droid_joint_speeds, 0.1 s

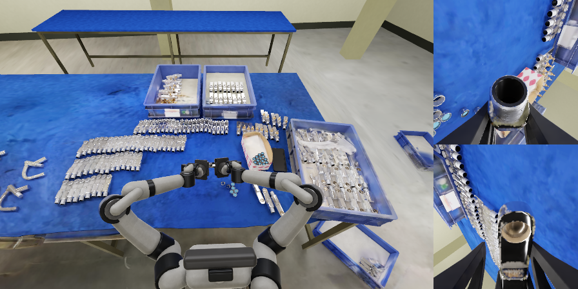R joints 37 153 81 -131 -102 -30 -2, 495 -12 152, 69 37 -63, -68 1 -74, 43. L joints 38 147 82 -134 -107 -35 1, 485 40 154, 70 -32 -64, 68 -1 74, 29. Camera -69 18 1013, 63 -3 -77, -4 -100 2

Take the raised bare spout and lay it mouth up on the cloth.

[-0.08, -0.24, -0.02, -0.10, 0.04, -0.05, 0.07, 0.51, -0.03, -0.24, -0.14, -0.02, -0.03, 0.00, 0.08, 1.00]
